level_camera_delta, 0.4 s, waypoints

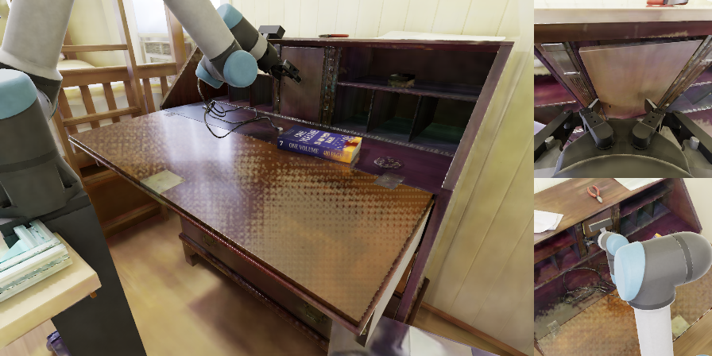R 72 136 943, 63 58 52, 64 0 -77, 85. Camera 271, 0 47 88, 100 0 0

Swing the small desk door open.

R478499447500501500501
